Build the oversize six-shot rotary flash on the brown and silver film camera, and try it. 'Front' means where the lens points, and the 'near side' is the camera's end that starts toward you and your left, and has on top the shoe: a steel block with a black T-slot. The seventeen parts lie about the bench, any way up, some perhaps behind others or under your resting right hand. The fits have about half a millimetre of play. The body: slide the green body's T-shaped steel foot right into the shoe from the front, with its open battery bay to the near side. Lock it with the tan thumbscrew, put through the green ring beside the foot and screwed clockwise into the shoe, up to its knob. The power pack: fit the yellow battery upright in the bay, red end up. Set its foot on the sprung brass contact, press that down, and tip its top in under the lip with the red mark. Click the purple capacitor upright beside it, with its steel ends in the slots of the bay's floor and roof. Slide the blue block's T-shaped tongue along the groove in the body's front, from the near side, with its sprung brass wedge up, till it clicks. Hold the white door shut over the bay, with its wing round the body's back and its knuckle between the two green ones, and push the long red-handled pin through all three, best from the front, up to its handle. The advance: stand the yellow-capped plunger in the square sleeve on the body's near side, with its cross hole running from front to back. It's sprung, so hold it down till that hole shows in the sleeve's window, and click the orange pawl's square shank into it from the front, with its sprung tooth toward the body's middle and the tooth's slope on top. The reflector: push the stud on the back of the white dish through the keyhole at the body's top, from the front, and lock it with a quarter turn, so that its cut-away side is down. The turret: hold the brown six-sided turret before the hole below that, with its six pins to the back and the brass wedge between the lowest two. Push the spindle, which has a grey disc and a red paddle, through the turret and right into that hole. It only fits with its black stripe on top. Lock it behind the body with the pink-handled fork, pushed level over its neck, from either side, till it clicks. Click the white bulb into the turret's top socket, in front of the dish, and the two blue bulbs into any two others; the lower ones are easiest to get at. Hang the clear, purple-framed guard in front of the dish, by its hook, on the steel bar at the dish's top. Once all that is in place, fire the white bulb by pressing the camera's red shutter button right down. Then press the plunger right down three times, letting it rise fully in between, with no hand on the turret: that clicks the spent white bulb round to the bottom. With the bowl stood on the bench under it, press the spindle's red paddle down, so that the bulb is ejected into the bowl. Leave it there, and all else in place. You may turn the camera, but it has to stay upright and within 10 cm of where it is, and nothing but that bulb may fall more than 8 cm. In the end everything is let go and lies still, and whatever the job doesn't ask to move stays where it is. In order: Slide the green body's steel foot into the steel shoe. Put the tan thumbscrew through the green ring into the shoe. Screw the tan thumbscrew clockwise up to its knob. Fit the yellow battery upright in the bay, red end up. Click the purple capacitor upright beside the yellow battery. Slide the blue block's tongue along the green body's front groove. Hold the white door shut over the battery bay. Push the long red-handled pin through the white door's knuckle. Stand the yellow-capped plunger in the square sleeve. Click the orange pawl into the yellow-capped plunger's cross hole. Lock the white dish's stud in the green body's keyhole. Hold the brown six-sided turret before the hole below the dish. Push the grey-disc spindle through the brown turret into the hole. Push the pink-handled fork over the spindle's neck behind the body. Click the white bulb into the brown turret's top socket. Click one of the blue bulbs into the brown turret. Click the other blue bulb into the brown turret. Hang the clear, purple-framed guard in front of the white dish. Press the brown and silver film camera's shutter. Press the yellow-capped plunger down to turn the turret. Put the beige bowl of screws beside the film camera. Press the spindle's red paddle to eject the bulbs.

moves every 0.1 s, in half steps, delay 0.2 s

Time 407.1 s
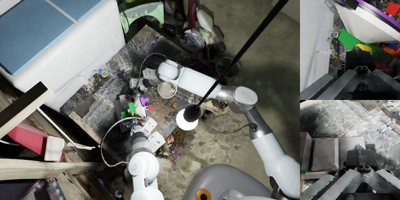C571 R461747344425565483478500598000e598698316 L478706306483563575562567458000e503643160

L501468499
L499452501
L496438504
L496440504
